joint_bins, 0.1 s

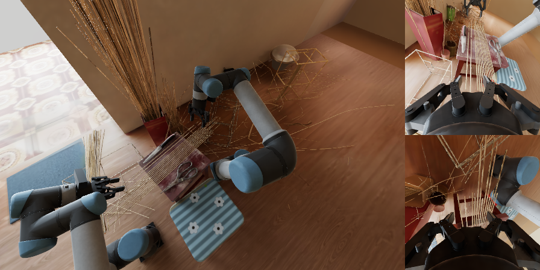R joints -194 -111 104 -63 -76 65, 292 -223 361, -26 32 -91, -96 -16 22, 85. L joints -188 -128 126 -89 -139 64, 224 266 368, -9 -75 -66, -94 -16 31, 55. Camera -143 65 1075, 42 -31 -85, -60 -80 0

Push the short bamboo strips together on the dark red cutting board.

128 123 131 129 125 128 255 125 122 131 128 128 123 165
